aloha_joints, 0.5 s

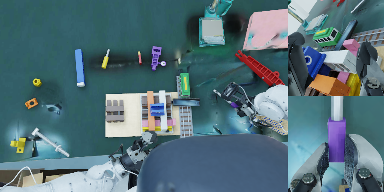R joints 18 -37 -67 -91 -5 -7 19, 365 -359 20, 16 16 -97, 72 -69 0, 16. L joints 61 -47 4 -94 94 41 25, 245 -3 135, 50 -86 6, -63 -41 -66, 48. Camera 170 52 1050, 26 -2 -97, -7 -100 0
[1.069, -0.824, 0.077, -1.638, 1.647, 0.710, 0.442, 0.40, 0.320, -0.647, -1.168, -1.582, -0.092, -0.129, 0.332, 0.13]

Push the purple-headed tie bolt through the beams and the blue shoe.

[1.069, -0.824, 0.077, -1.638, 1.647, 0.710, 0.442, 0.41, 0.486, -0.612, -1.174, -1.739, -0.194, -0.193, 0.441, 0.00]
